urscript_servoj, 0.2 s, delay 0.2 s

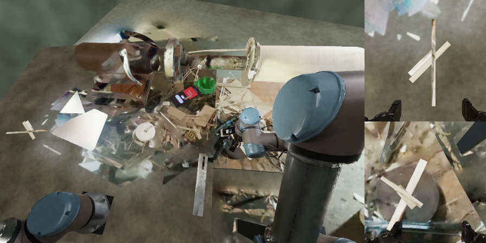R joints 98 -49 128 -168 -90 -56, 434 -203 146, 0 1 -100, -90 43 0, 88. L joints 140 -65 88 -112 -90 -49, 309 976 442, 0 0 -100, -98 -17 0, 88. Camera 69 -20 1053, 45 13 -88, 14 -99 -8
servoj([1.7068, -0.8537, 2.2273, -2.9360, -1.5717, -0.9778]) # right
rq_move(0) # right
servoj([2.4407, -1.1324, 1.5289, -1.9570, -1.5736, -0.8606]) # left
rq_move(0) # left

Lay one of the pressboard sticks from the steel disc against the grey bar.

servoj([1.5634, -0.6805, 2.1430, -3.0302, -1.5831, -1.6683]) # right
rq_move(124) # right
servoj([2.4403, -1.1330, 1.5296, -1.9570, -1.5736, -0.8596]) # left
